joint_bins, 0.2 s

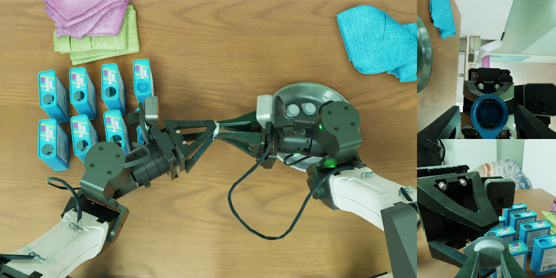R joints 17 94 32 63 -68 1, 285 -3 221, 10 99 -1, 99 -10 -1, 16. L joints -23 78 18 58 38 -90, 282 22 221, 49 -87 -2, 3 -1 100, 43. Camera 28 38 915, 33 -2 -94, 0 -100 2

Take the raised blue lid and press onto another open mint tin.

128 128 128 128 128 128 0 129 128 128 129 129 128 122
